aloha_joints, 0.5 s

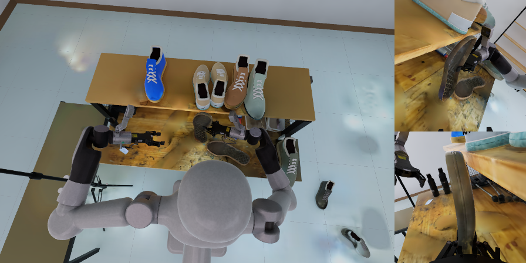R joints 26 37 -29 -104 50 32 41, 417 20 148, 19 97 -14, 95 -22 -24, 14. L joints 63 77 -70 -114 -78 51 -62, 309 239 206, 20 -87 -45, -73 -44 53, 69. Camera 50 46 1067, 34 2 -94, 9 -100 2
[1.105, 1.340, -1.227, -1.982, -1.367, 0.883, -1.085, 1.00, 0.461, 0.639, -0.502, -1.814, 0.881, 0.551, 0.717, 0.20]

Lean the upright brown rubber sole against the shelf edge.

[1.105, 1.340, -1.227, -1.982, -1.367, 0.883, -1.085, 1.00, 0.462, 0.638, -0.502, -1.814, 0.881, 0.552, 0.717, 0.84]
